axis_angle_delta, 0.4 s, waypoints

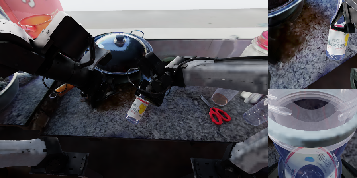R 246 -17 127, 27 33 -90, -26 -88 -40, 64. L 193 131 271, 46 -30 -84, -51 -86 2, 98. Camera -79 0 566, 65 5 -75, 5 -100 -3

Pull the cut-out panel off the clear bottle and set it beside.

right position: -0.2 -1.8 -3.0; rotation: 0.05 0.92 -0.40 15.2; gripper: 5.7
left position: 0.2 -5.0 -4.1; rotation: -0.26 -0.58 -0.77 5.4
